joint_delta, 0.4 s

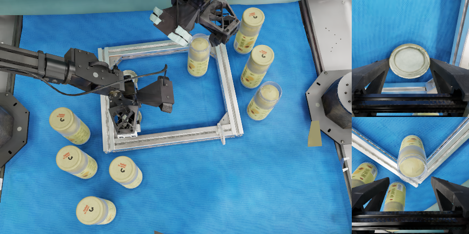R joints -22 10 1 1 78 -65, 150 -91 176, 0 0 -100, 73 69 0, 62. L joints 3 16 26 -1 47 1, 16 102 15, -1 0 -100, -100 -4 1, 55. Camera -255 -12 784, 32 -1 -95, -6 -100 -1

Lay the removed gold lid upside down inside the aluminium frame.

R495501486502508494501 L508498502501502498486
